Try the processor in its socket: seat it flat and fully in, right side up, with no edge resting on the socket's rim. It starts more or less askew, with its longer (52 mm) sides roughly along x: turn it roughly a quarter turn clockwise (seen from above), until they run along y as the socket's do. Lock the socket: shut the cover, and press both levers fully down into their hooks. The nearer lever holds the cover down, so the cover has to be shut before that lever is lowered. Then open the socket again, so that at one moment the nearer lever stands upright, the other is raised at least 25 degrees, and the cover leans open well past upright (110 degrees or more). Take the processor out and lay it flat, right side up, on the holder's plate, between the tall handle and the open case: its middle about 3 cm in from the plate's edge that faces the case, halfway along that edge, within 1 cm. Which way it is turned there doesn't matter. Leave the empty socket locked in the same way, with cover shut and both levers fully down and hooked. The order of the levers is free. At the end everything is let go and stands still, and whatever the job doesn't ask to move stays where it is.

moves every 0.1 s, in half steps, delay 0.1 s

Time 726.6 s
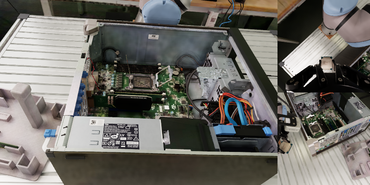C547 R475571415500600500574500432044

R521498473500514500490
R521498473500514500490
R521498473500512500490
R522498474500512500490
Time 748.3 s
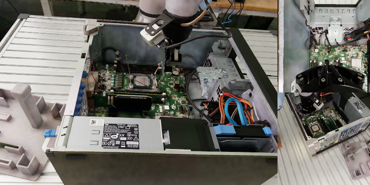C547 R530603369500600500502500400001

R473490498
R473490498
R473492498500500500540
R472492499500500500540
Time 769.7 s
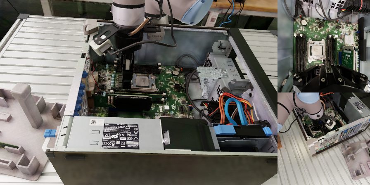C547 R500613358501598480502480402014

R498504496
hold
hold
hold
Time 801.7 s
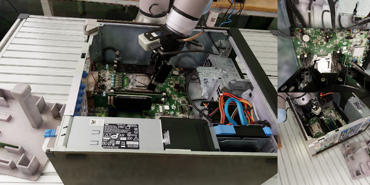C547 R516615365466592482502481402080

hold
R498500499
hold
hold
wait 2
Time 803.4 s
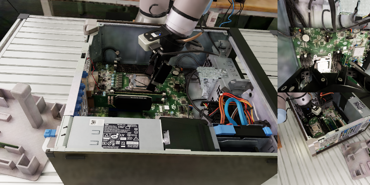C547 R516616365466592482502481402080

hold
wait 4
R500500503
hold
hold
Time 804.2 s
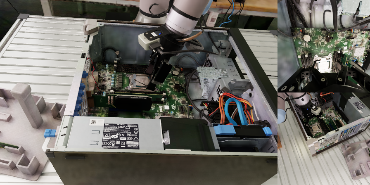C547 R516615366466592482502481402080

hold
hold
hold
R500500503
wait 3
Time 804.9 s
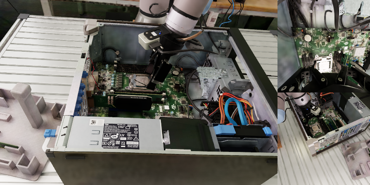C547 R516615366466592482502481402080

hold
R496494499
R493490499
R489484498
R489482498
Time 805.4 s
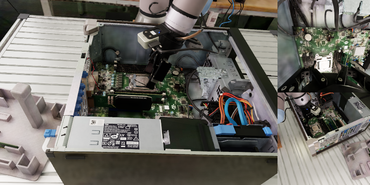C547 R515614366467593482502482402080

R491488498
R497494497
hold
hold
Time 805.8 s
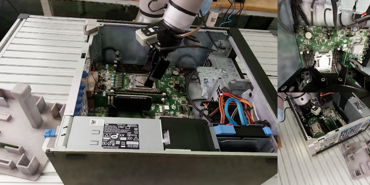C547 R515613366466592482502482402080

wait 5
R496500499498500496508
R494502500495498490508
R492504501495498488508
R495504503495496488500
R494504500498498490500
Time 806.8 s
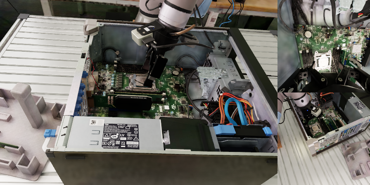C547 R514613366472594479502479402088

R497502503498498493500
R497504503498498493500
R496502502497498495500
R496504502497498492500
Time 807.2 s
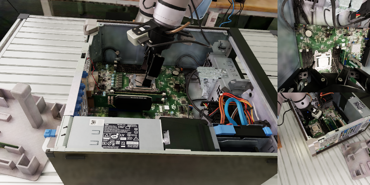C547 R513613366477594477502477403088

R496504502497498492500
R496504502497498492500
R496504502497498492500
R499504502
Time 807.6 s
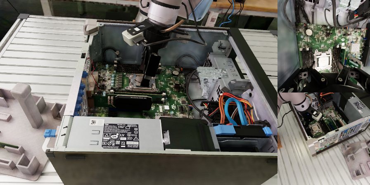C547 R512614366482595474502474403088

R499506502
R502508501
R500508500
R502504501
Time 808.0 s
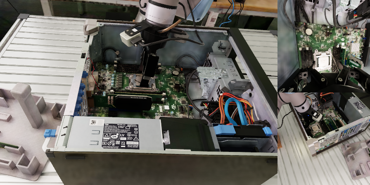C547 R512615366483595474502474404088

hold
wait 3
R500504503
R499506502
R500504500
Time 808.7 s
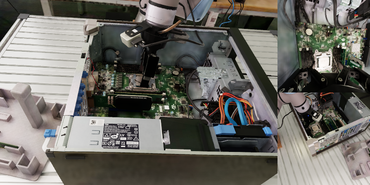C547 R512615366483595474502474403088

hold
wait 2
R498502499
hold
hold
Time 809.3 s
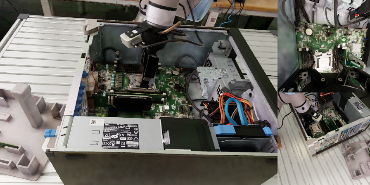C547 R512616366483595474502474403088

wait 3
R500502500
R500504500
hold
hold
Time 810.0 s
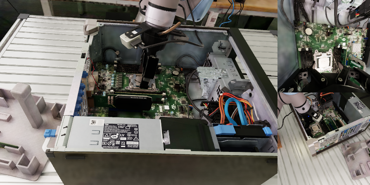C547 R512616366483595474502474404088

hold
hold
hold
R500502500
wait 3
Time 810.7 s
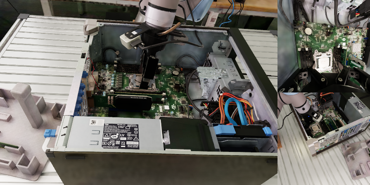C547 R512616365483595474502474404088

hold
R501502498
R501500498
hold
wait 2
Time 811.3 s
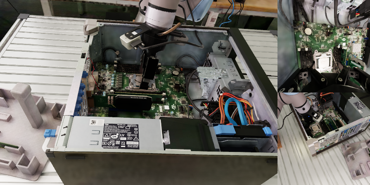C547 R512617365483595474502474403087

hold
R500500497
hold
hold
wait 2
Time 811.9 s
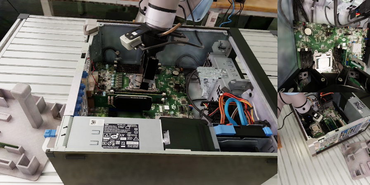C547 R512617365483595474502474403088

hold
R500498497
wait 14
R500498497
R500496497
R500496497
R500496497
R500496497
R500496497
R500496497
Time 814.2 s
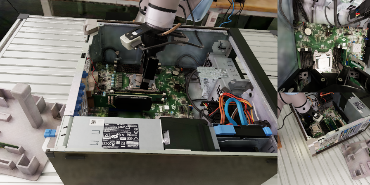C547 R512617365483595474502474403088

R498498496
R498498496
R498498496
R500496497
R500496497
R500496497
R498498496
R498498496
R498496496
R500494497
R500494497
R498496496
R498496496
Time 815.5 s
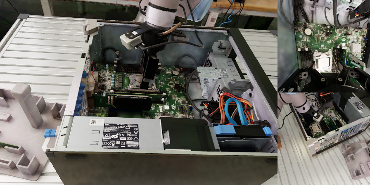C547 R512616365483595475502475403088

R498496496
R498496496
R498496496
R498496496
R498496496
R498496496
R498496496
R498496496
R498496496
R498496496
R500498497
R498498499
R499498502
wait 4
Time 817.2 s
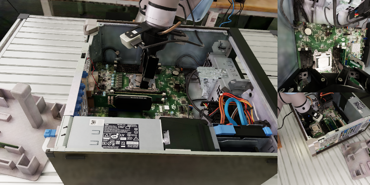C547 R512616365483595474502474403088

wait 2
R502490504
R503480505
R513478503506502508500
R500500500500500500500
R500500500
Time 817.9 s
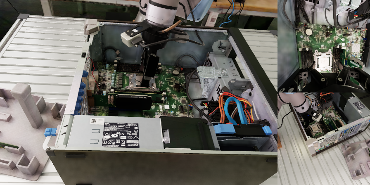C547 R512615366484595474502474403088

hold
hold
hold
hold
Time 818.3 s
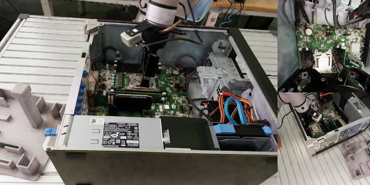C547 R512615366483595474502474403088

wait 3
R506496500510502506460
R511490496522502511460
R518482494523502517460
R523482498514502517460
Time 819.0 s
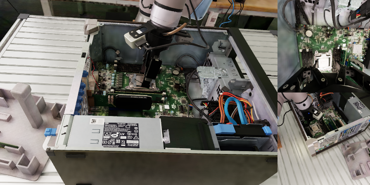C547 R513614366479596481502482402066

R528488508511504518460
R520496507508502512463
R511500518521500510470
R500500500500500500486
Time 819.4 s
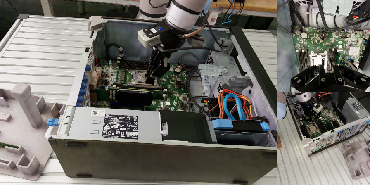C547 R517611365470594488502488401019

R500500500500500500500
R496502483493500496500
R499500489
R497500492
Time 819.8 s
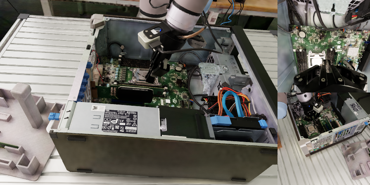C547 R517612365470595489503489401011

hold
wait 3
R503486497
R507476498
R508466499
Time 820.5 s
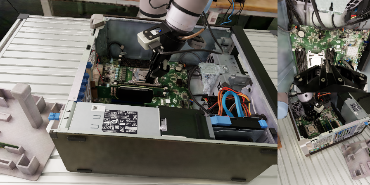C547 R517611364470595489503489401011

R506478500
R504478501501500496500
R506476502502500494500
R507466504502500491500
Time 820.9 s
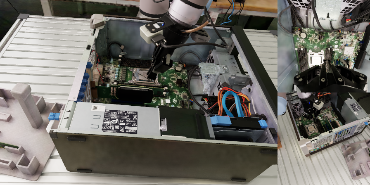C547 R518605364471595489502489401011

R506476502502500494500
R505476504505500488490
R503476505507500482490
R503468505508500478490
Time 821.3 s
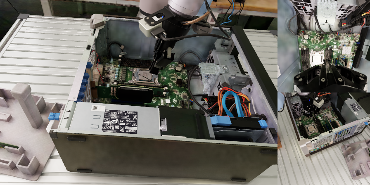C547 R519600365478597491502492400002

R503476505507500482500
R503474505507498482500
R503474508507498480500
R503468508507498477500
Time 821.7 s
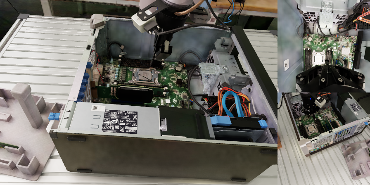C547 R520596366488599495502496400001

R505476507507500482500
R505476510505500491500
R505476512
R504470517500500497500
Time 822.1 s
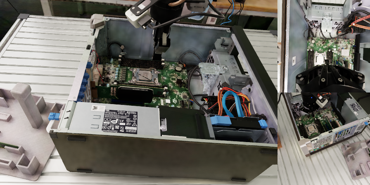C547 R520591367498600499502499400001

R504470517
R504470517501500496500
R505470515
R502478510
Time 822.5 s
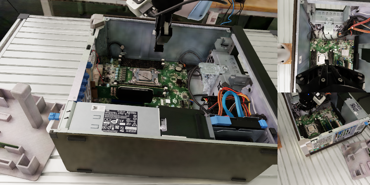C547 R521585371500600499502499400001

R504480514
R504480517
R506474521
R504474520
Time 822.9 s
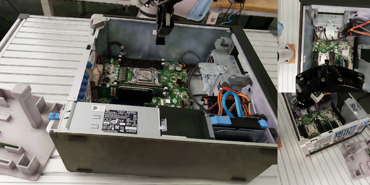C547 R522582373500600499502499400001

R506474521
R506474521
R506476518
R503482521
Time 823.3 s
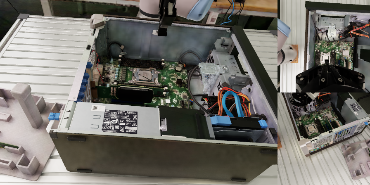C547 R523578376500600499502499400001

R503486527
R504490532
R505492534
R505492534
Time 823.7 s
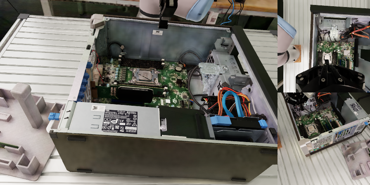C547 R523575381500600499502499400001

R505492534
R505494525
R503498524
R503502527
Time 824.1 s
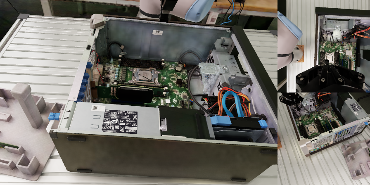C547 R524573386500600499502499400001

R505502534
R504502535
R504502535
R504504535
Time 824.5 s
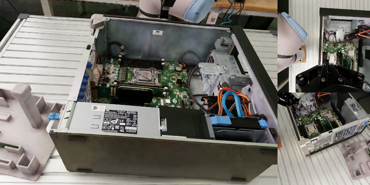C547 R524573391500600499502499400001

R505502534
R505504534
R505506534
R505508534
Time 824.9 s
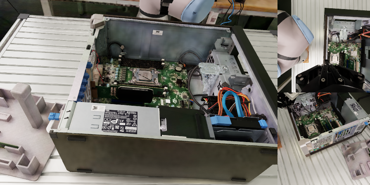C547 R525573397500600499502499400001

R504508532
R504508532
R504508530
R503506521
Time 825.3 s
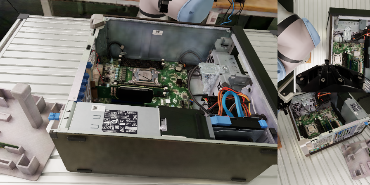C547 R525574403500600499502499400001

R502512513
R502518507
R502522507
R503518505
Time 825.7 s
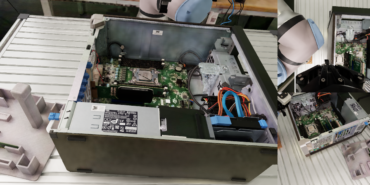C547 R525577405500600499502499400001

R503516505
R502514504
R500514503
R502514501
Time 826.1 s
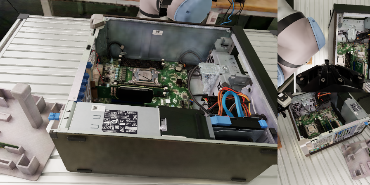C547 R525579406500600499502499400001

R502512501
R502512501
R500510500
R501510498
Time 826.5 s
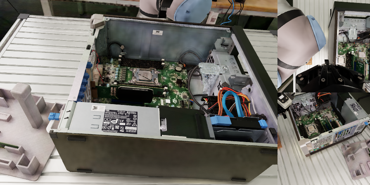C547 R525581406500600499502499400001

R503508500
R502510501
R502508501
R502508501
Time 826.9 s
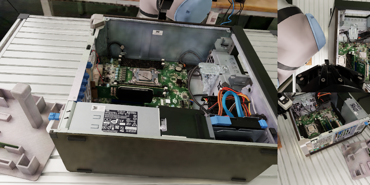C547 R525582406500600499502499400001

R503506500
R502508501
R502508501
R502508501
